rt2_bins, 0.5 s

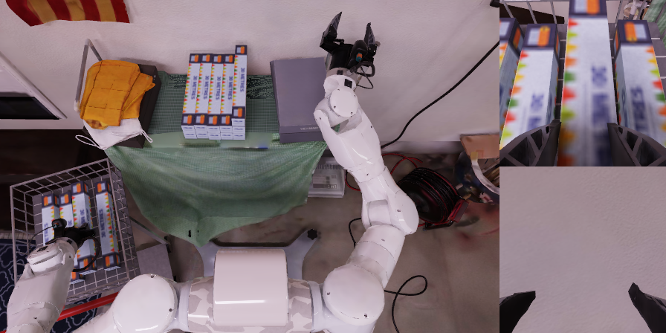R 690 -270 379, 95 -25 16, -20 -94 -29, 88. L 235 578 -59, 58 18 -79, 29 -96 0, 37. Camera 18 1 1024, 38 0 -93, 0 -100 0

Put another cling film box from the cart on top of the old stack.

0 128 128 128 128 128 128 1 135 105 218 129 121 117 255
